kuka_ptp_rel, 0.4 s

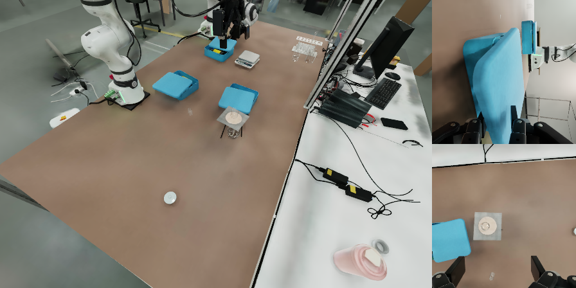R joints -1 1 -1 -88 1 99 2, 603 -536 501, 17 -1 -99, -5 -100 0, 87. L joints 6 23 13 -155 -54 103 91, 208 400 68, -28 -91 -30, -11 -28 95, 31. Camera 828 -1101 776, -23 55 -80, 88 46 7

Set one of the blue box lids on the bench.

L: PTP_REL {A1 -0.45, A2 -8.01, A3 0.78, A4 -3.43, A5 1.76, A6 -1.73, A7 -4.35}
L: GRIP(17.8)
